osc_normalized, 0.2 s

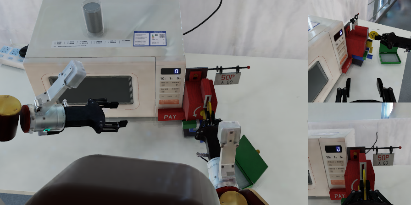R 540 -123 182, 99 14 0, 14 -99 -1, 4. L 487 111 227, 43 -80 -42, -88 -48 0, 56. Camera -46 -22 939, 63 5 -78, 8 -100 0

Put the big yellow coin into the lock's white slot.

[0.020, 0.003, 0.000, 0.000, 0.000, 0.000, 1.00, 0.000, 0.000, 0.000, 0.000, 0.000, 0.000, -0.60]
